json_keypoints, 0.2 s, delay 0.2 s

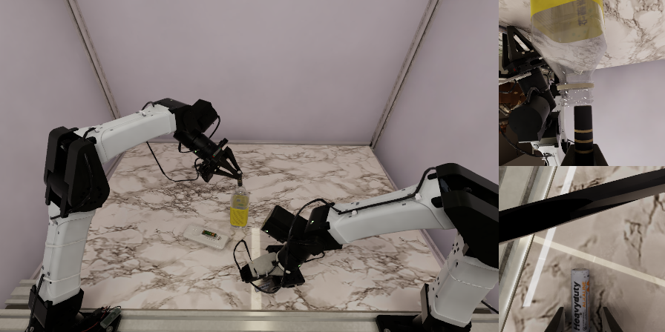R 107 -53 15, -15 41 -90, 94 33 -1, 30. L 311 37 209, -32 -79 -53, 92 -40 3, 14. Camera -160 8 636, 76 -1 -65, 0 -100 2
{"right": {"points": [124.5, -102.1, 122.5, 83.4, -60.8, 14.7, 130.4, -44.6, 14.4]}, "left": {"points": [349.3, 130.9, 272.5, 326.2, 30.0, 209.5, 295.3, 43.4, 208.4]}}

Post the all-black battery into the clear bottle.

{"right": {"points": [124.5, -102.1, 122.6, 84.0, -60.6, 14.8, 129.8, -44.8, 14.5]}, "left": {"points": [347.6, 132.3, 282.0, 318.2, 37.8, 213.4, 299.7, 45.4, 213.7]}}
